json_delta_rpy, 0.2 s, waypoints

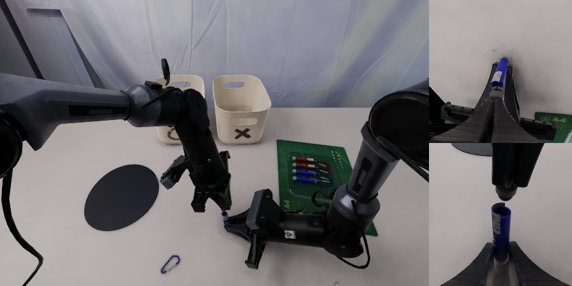R 220 -41 22, 31 81 -50, 93 -36 -1, 12. L 233 -21 97, -27 -34 -90, 93 -34 -16, 2. Camera -9 1 493, 74 -1 -68, -1 -100 0

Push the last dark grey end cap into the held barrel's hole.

{"right": {"position": {"x": -1.9, "y": -0.9, "z": -2.7}, "rotation": {"roll": -1.3, "pitch": 1.1, "yaw": 0.1}, "grip": 0.00}, "left": {"position": {"x": -4.2, "y": 1.4, "z": -9.0}, "rotation": {"roll": 0.4, "pitch": 0.9, "yaw": 0.6}, "grip": 0.00}}
